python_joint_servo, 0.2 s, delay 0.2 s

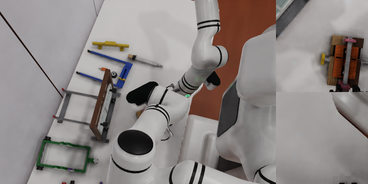R joints 60 97 6 111 -153 61 -98, 216 -49 30, 23 23 -95, -66 75 2, 15. L joints -90 -96 -6 -91 -84 51 125, 223 37 48, -1 -2 -100, -70 -71 2, 25. Camera 227 260 949, 11 -36 -93, -96 -29 0
right.servo_j([1.054, 1.699, 0.098, 1.935, -2.677, 1.058, -1.718])
right.gripper.move(0.015)
left.servo_j([-1.568, -1.682, -0.099, -1.581, -1.468, 0.883, 2.182])
left.gripper.move(0.025)

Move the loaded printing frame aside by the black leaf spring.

right.servo_j([1.094, 1.630, 0.242, 1.934, -2.421, 1.146, -1.630])
right.gripper.move(0.014)
left.servo_j([-1.592, -1.651, -0.125, -1.597, -1.520, 0.917, 2.205])
